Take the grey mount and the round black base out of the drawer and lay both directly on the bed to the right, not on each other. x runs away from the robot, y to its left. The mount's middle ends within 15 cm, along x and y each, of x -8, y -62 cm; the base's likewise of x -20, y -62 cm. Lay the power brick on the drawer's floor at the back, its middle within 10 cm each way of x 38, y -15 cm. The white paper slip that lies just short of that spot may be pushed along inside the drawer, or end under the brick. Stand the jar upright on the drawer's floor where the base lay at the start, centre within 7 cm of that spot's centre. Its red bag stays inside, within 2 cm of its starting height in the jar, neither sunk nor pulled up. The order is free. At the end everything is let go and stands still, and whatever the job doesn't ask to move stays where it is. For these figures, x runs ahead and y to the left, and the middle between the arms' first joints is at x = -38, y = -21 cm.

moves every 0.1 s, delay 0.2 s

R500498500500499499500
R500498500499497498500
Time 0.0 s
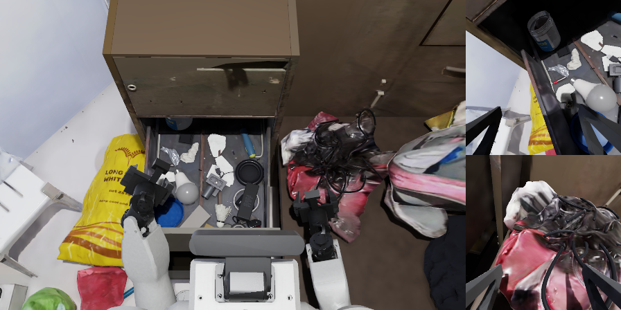C567 R571820359501540592596472511089e583803201 L444786359498564577585542468090e468813231

R500493500497494497500
R500489501497491496500
R501481503497488493500
R502479503496486492500
R503474505495484491496
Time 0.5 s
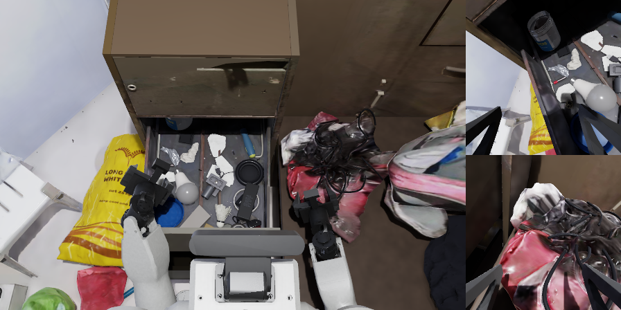C567 R569817359492544589592469523089e592801204 L444786359498564577585542468090e468813231

R503473505495482490500
R501472505495481489500
R503471504494480489500e565475535
R502469504494479489500e566470540
R503467505494479488500e566464544
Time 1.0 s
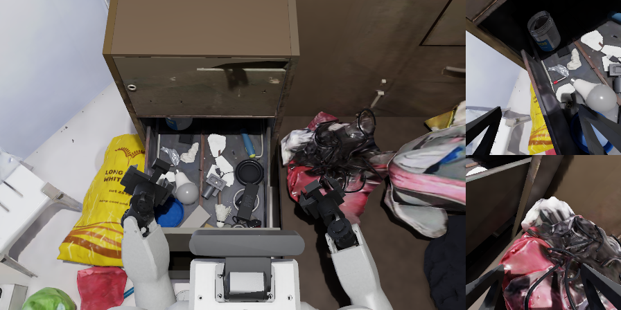C567 R569807360475554580578461550085e615795215 L444786359498564577585542468090e468813231

R500469505493478487495e565460548
R498470505493477487495e563456552
R494473505493476486500e558453556
R490475504492476486500e553452559
R484481503492475486500e545454562
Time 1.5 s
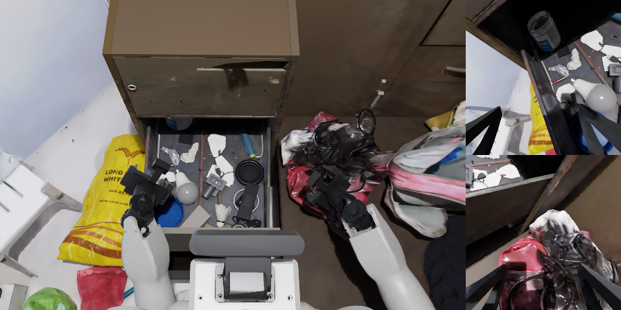C567 R569795362463564567555457572080e637783231 L444786359498564577585542468090e468813231

R481485504492476486500e535458563
R479488505493476486500e525465565
R474492504492475485500e516472567
R471493504492473484495e508477572
R468493505491471483495e501481577
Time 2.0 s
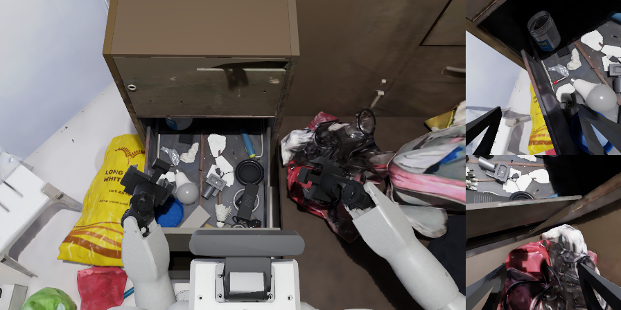C567 R559791361455575549527460587080e648772250 L444786359498564577585542468090e468813231

R464493505490468482500e494485583
R461493505489466480500e486488589
R458493505489463479500e479490595
R454492505488461478500e472491601
R451492505487459476500e466489607
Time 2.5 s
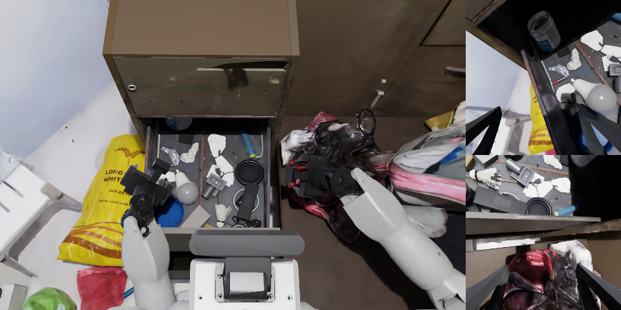C567 R551791361454582534504464593075e647770265 L444786359498564577585542468090e468813231

R448491505487456475500e460486612
R447490506487454473495e456480617
R445490506486452472495e451474622
R444491506486451471500e447469624
R443492506486449470500e442464624
